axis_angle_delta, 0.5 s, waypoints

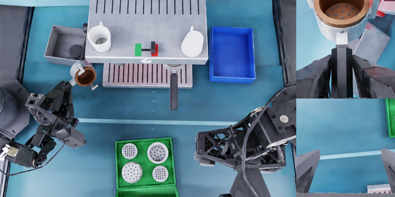R -144 -154 238, -15 1 -99, 11 99 0, 67. L 49 236 109, 94 -31 -13, -25 -37 -89, 20. Camera -173 -2 801, 27 1 -96, 2 -100 -1

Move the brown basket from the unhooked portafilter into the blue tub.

right position: 7.1 5.0 -1.9; rotation: 0.02 -0.06 -1.00 36.7; gripper: 6.7
left position: -9.9 -12.0 -0.2; rotation: -0.71 0.59 0.38 28.2; gripper: 0.0
